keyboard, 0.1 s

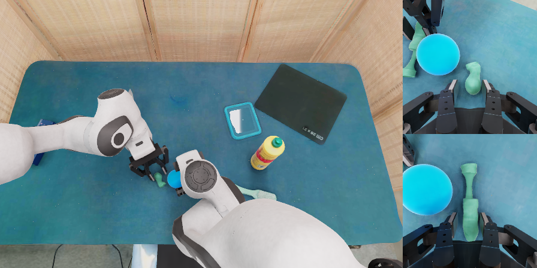R -4 840 128, -4 100 9, 92 0 39, 34. L -137 838 173, 27 85 -46, -86 0 -50, 37. Camera 860, 2 94 35, 100 -2 0

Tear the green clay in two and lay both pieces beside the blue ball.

R> x1 L> x1
